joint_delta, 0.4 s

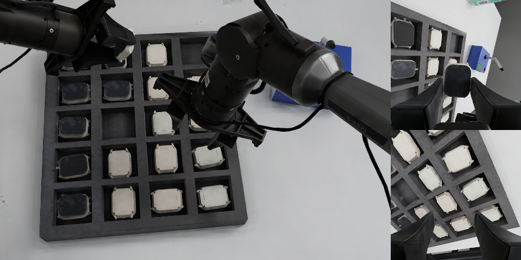R joints 22 105 -76 13 61 58, 266 -32 118, -2 23 -97, -45 -87 -20, 53. L joints -1 106 -69 -61 51 11, 389 87 156, 25 -72 -64, 20 -61 77, 38. Camera -10 0 724, 41 -5 -91, -1 -100 5

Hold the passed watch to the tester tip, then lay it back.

R248392628897531310501 L458498493415522348489
